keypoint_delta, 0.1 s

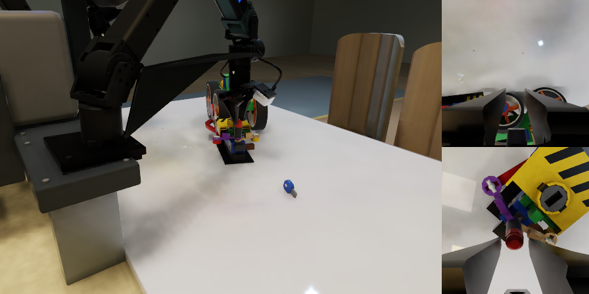R 47 258 854, 0 100 2, 59 -1 81, 29. L -306 159 1045, 34 90 26, -22 -19 96, 23. Camera 383, 0 37 93, 100 0 0

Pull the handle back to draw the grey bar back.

R500509500496500495500501502 L500500500501501496499499504
